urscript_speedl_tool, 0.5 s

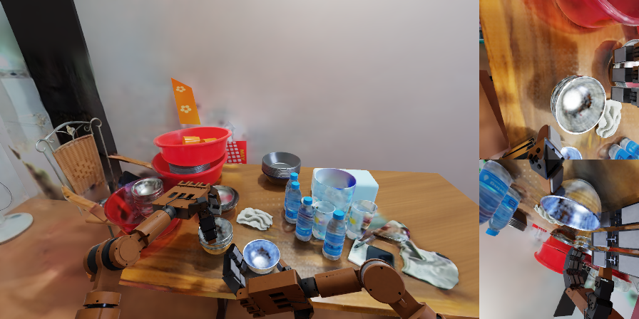R 75 603 485, 20 2 98, 87 45 -19, 78, tips -131 -42 140, -186 -135 127, -159 -163 127, -132 -187 115. L -121 541 558, 12 95 -29, -48 31 82, 115, tips -131 41 142, -207 171 113, -182 201 109, -154 226 98. Base. Camera 657, -1 45 89, 100 2 0

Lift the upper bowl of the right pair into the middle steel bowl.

speedl(in_tool([0.000, 0.000, 0.000, 0.00, 0.00, 0.00]), a=5) # right
rq_move(82) # right
set_thumb([0.000, 0.000, 0.000]) # right
set_index([0.000, 0.000, 0.000]) # right
set_middle([0.000, 0.000, 0.000]) # right
set_ring([0.000, 0.000, 0.000]) # right
speedl(in_tool([0.146, -0.004, -0.157, 0.02, 0.00, 0.00]), a=5) # left
rq_move(13) # left
set_thumb([0.000, 0.000, 0.000]) # left
set_index([0.000, 0.000, 0.000]) # left
set_middle([0.000, 0.000, 0.000]) # left
set_ring([0.000, 0.000, 0.000]) # left
set_base([0.000, 0.000, 0.000])
